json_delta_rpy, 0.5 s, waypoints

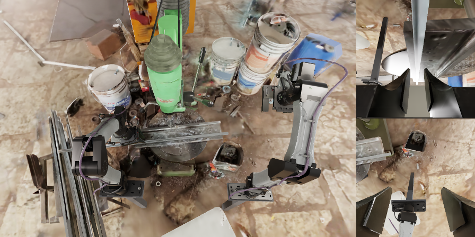R 274 -359 320, 49 -2 -87, -3 -100 0, 87. L 241 232 59, 4 -29 -96, 99 15 0, 25. Camera -182 15 1000, 51 3 -86, 3 -100 -2

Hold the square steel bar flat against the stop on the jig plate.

{"right": {"position": {"x": -0.1, "y": 0.2, "z": 0.2}}, "left": {"position": {"x": 2.7, "y": -1.0, "z": -11.9}, "rotation": {"roll": 0.0, "pitch": 0.0, "yaw": 0.2}}}
